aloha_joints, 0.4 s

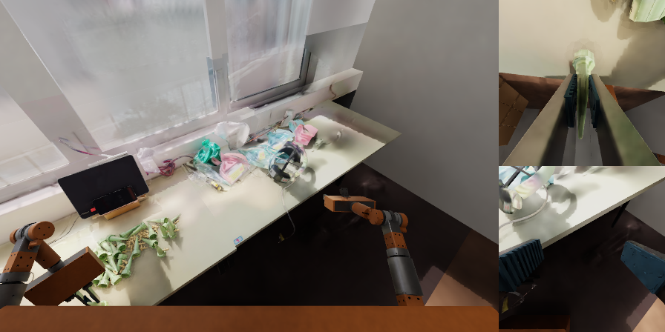R joints 111 -79 -85 -78 15 52 -8, 605 -389 99, 75 0 -67, -1 -100 -1, 88. L joints -84 -70 77 -108 -44 126 -50, 213 498 80, -33 -34 -88, 72 -70 0, 11. Torso joints 267. Base. Camera 59 -1 841, 71 0 -71, 0 -100 0
[-1.467, -1.221, 1.350, -1.888, -0.766, 2.194, -0.880, 0.13, 1.930, -1.387, -1.484, -1.363, 0.256, 0.906, -0.135, 1.00, 0.267, 0.000, 0.000, 0.000]

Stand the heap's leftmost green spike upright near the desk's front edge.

[-1.516, -1.221, 1.367, -1.726, -0.818, 2.203, -0.846, 0.01, 1.930, -1.387, -1.484, -1.363, 0.256, 0.906, -0.135, 1.00, 0.267, 0.000, 0.000, 0.000]
